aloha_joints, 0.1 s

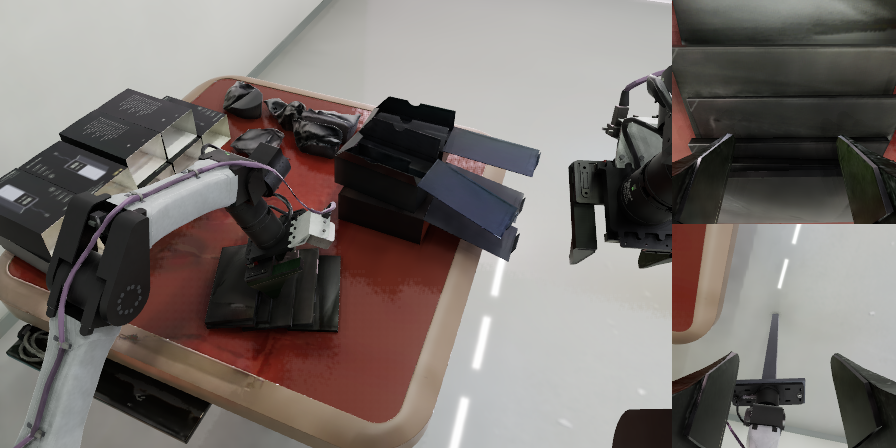R joints -11 85 111 -88 -4 -8, 273 -357 314, 47 -3 -88, -3 -100 1, 75. L joints -23 134 115 -60 23 62, 433 83 46, 1 -42 -91, -100 -3 0, 83. Camera -153 -63 772, 70 5 -71, 7 -100 0
[-0.405, 2.346, 2.011, -1.039, 0.395, 1.089, 0.95, -0.187, 1.490, 1.938, -1.532, -0.062, -0.147, 0.86]

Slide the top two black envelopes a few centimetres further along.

[-0.399, 2.347, 2.009, -1.049, 0.392, 1.096, 0.94, -0.187, 1.490, 1.938, -1.532, -0.062, -0.147, 0.86]
